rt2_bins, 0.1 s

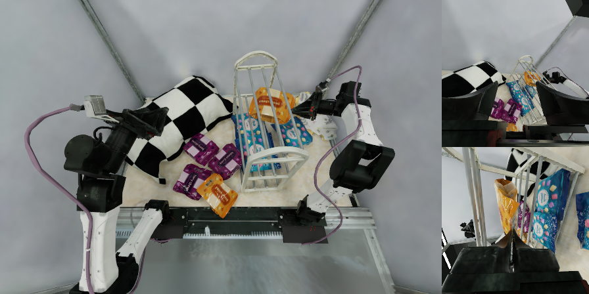R 389 -263 276, 47 84 -27, 6 -33 -94, 2. L 224 227 478, 92 -35 18, -40 -81 44, 90. Camera -115 17 856, 49 4 -87, 0 -100 -4

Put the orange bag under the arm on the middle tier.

0 134 136 124 128 126 134 255 128 128 128 128 128 128 2
